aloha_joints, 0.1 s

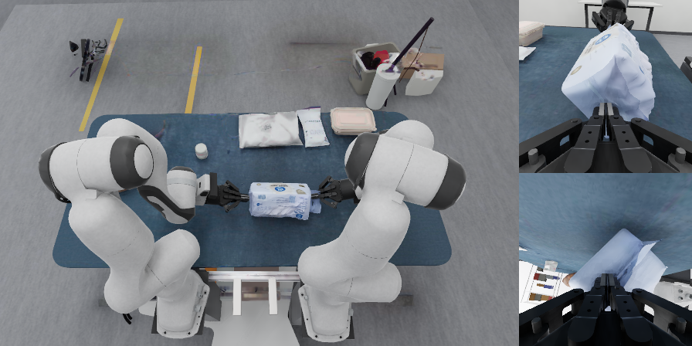R joints -11 13 -16 -149 59 107 -41, 333 -221 95, 0 88 -47, -98 -9 -16, 1. L joints 42 15 -42 -159 -89 124 123, 320 43 88, 9 -91 -40, -99 -11 3, 1. Camera -161 -32 1160, 48 2 -88, 2 -100 -1
[0.725, 0.263, -0.740, -2.781, -1.560, 2.169, 2.144, 0.02, -0.187, 0.233, -0.272, -2.606, 1.026, 1.859, -0.710, 0.02]

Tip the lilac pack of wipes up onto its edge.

[0.740, 0.211, -0.763, -2.817, -1.624, 2.108, 2.402, 0.01, -0.196, 0.192, -0.261, -2.650, 1.070, 1.864, -0.936, 0.00]
